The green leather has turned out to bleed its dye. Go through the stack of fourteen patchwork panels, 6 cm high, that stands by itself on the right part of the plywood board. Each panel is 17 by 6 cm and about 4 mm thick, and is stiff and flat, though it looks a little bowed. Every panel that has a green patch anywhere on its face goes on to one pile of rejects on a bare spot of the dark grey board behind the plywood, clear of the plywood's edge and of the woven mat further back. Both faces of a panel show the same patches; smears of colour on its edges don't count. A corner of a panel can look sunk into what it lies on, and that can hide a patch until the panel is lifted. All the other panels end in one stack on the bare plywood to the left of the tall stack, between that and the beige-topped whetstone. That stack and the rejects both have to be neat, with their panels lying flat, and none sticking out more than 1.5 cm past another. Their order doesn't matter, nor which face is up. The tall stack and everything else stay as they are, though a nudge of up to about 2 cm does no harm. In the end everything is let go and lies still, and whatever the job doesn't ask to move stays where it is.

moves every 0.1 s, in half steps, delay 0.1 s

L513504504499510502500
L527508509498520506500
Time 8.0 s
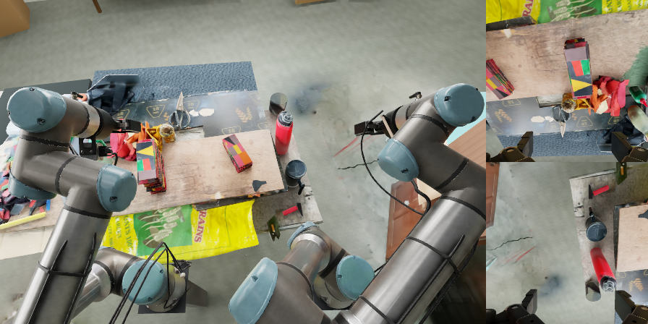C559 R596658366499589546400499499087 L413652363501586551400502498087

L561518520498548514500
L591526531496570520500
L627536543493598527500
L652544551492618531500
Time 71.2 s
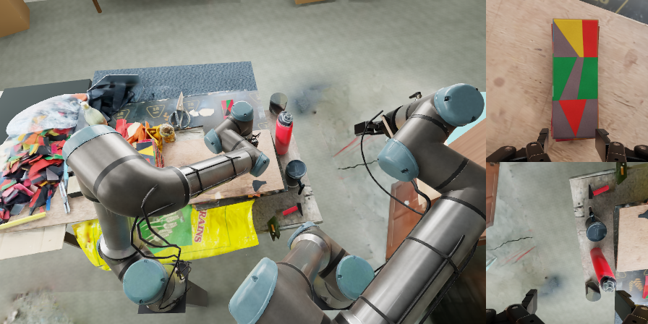C559 R596658366499589546400499499087 L499745393500600500588500548056

L508546509500498500530
L508554509497498501530
L504548506497498501521
L503542503497500501505
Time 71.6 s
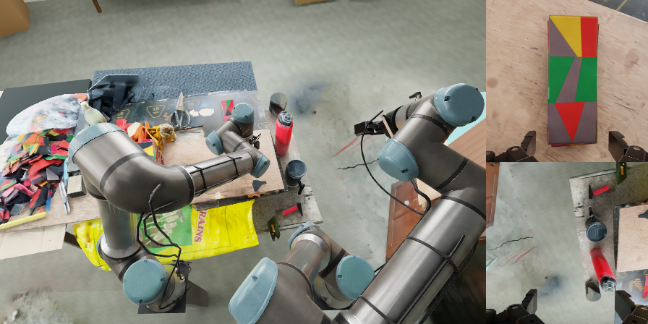C559 R596658366499589546400499499087 L500750394500600500588500548087

L502530501
L500522500
L500514500
L498510499
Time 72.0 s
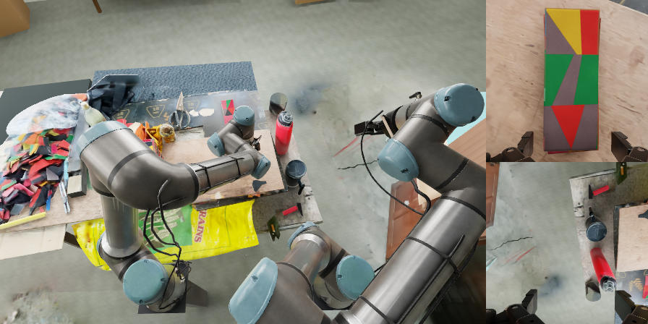C559 R596658366499589546400499499087 L501753395500600500588500548087

L498508499
L498506499
L498506499
L498504499
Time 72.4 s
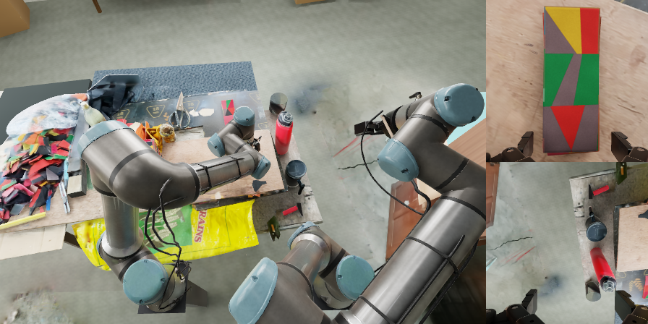C559 R596658366499589546400499499087 L501753395500600499588501548087

hold
hold
hold
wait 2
L500498500500500500469
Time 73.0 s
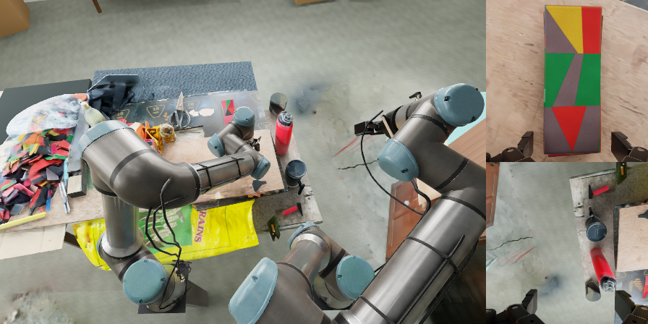C559 R596658366499589546400499499087 L500754394500600499588501548087

L499498502500500500469
L500498500500500500469
hold
L502498501503500499479
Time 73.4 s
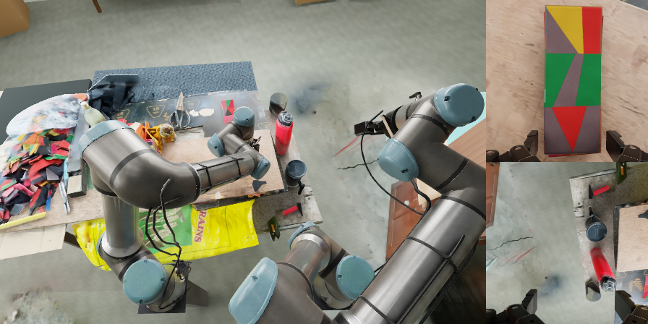C559 R596658366499589546400499499087 L500754394499600499588501548063

L502498501503500499493
L502488501503500499493
L500480500500500500493
L501466498
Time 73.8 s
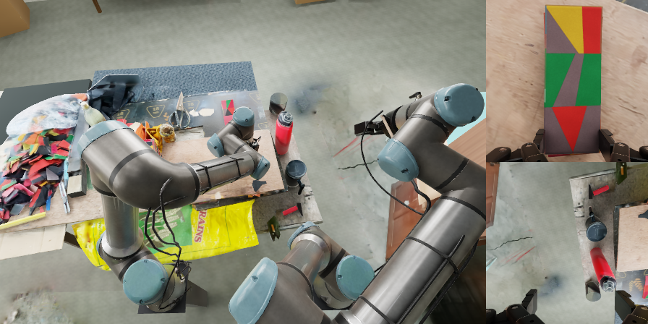C559 R596658366499589546400499499087 L500753395500600500588500548063

L501456498
L502458501
L502464501
L502476501
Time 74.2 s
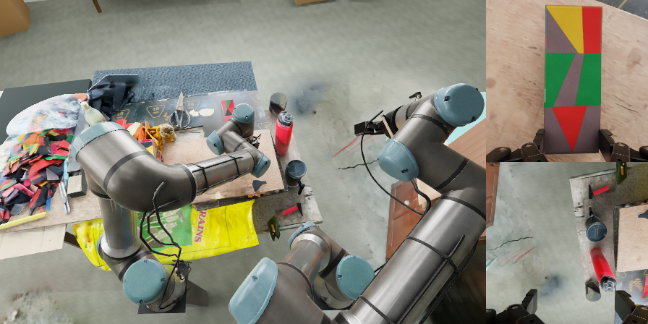C559 R596658366499589546400499499087 L500748395500600500588500548063

L502486501
L502492501
L501496498
hold
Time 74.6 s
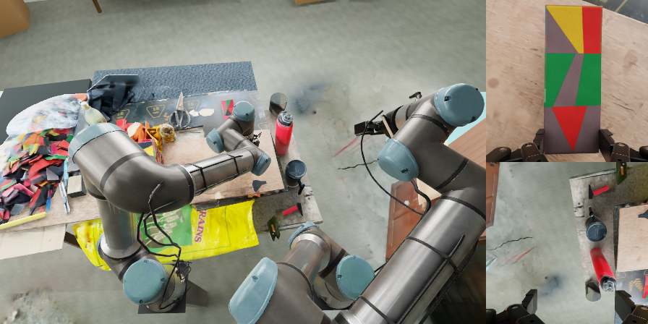C559 R596658366499589546400499499087 L500747395500600500588501548063

hold
hold
hold
hold
L497494516500500500466
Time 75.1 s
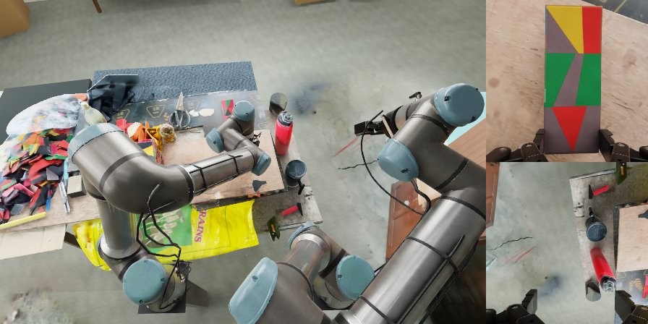C559 R596658366499589546400499499087 L500746394500600499588500548063

L493486529
L481486578500506500490
L470492620500512500490
L458500663500522500490
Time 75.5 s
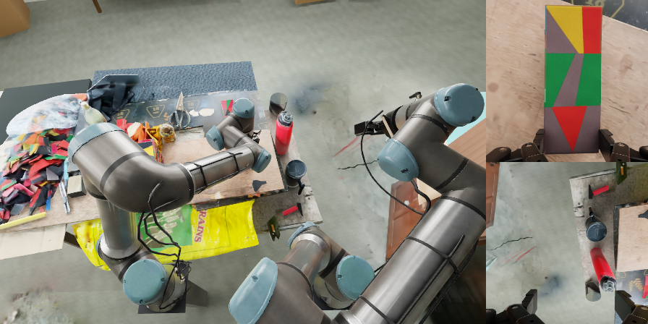C559 R596658366499589546400499499087 L500745400500600500588500547063

L451508692500528500490
L445514711500534500490
L442518721500536500490
L438522726500536500490
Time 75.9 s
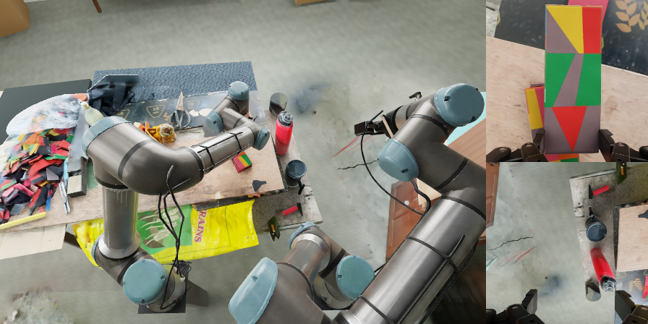C559 R596658366499589546400499499087 L494745423500600500593500536063

L438528726500538500490
L444550700500532500490
L451572673500526500490
L462580624500516500490
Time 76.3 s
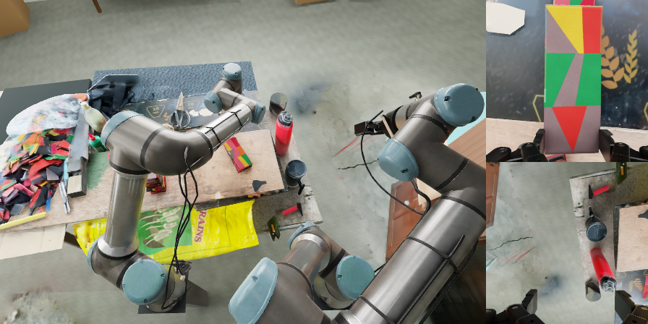C559 R596658366499589546400499499087 L488749448500600500598500522063

L473582584500510500490
L482570549
L489556528
L493538515
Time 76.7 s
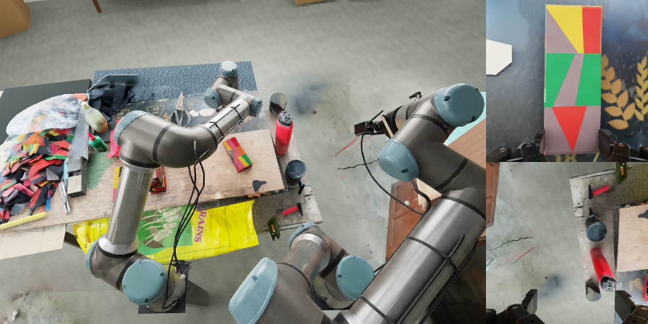C559 R596658366499589546400499499087 L485758458500600500598500518063

L495524509
L496514505
L497508503
L497506503
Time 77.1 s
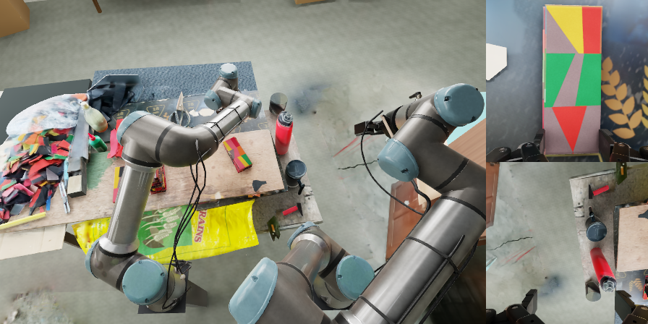C559 R596658366499589546400499499087 L485761458500600500599500517063

L497504501
L497504501
L497504501
hold
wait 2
